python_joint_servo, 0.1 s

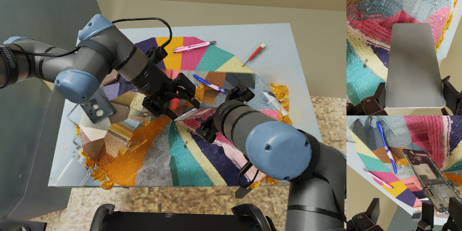R joints -11 -92 -129 -24 55 -166, 377 -43 187, 62 24 -74, -69 61 -38, 88. L joints -106 -105 -116 -55 44 -20, 380 27 137, -26 -68 -69, 19 -73 65, 75. Camera 61 3 765, 44 8 -90, 9 -99 -5
right.servo_j([-0.198, -1.606, -2.250, -0.412, 0.967, -2.899])
right.gripper.move(0.088)
left.servo_j([-1.852, -1.832, -2.018, -0.959, 0.764, -0.342])
left.gripper.move(0.075)

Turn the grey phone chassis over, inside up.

right.servo_j([-0.081, -1.609, -2.330, -0.253, 0.872, -2.786])
left.servo_j([-1.867, -1.818, -1.957, -1.089, 0.748, -0.727])
left.gripper.move(0.065)
